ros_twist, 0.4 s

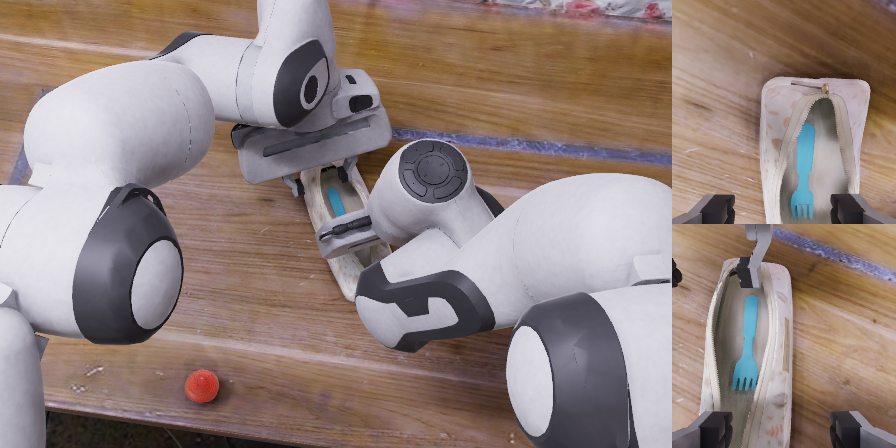R 565 -34 78, 25 13 -96, 46 -89 0, 55. L 632 65 70, -33 -16 -93, 44 -90 0, 52. Camera 23 -36 1112, 46 6 -88, 13 -99 0

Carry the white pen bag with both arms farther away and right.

right_twist: {linear: {x: 0.016, y: 0.012, z: -0.003}, angular: {x: 0.00, y: 0.00, z: 0.00}}
right_gripper: {position: 0.057}
left_twist: {linear: {x: 0.018, y: 0.021, z: 0.005}, angular: {x: 0.01, y: -0.04, z: 0.01}}
left_gripper: {position: 0.053}
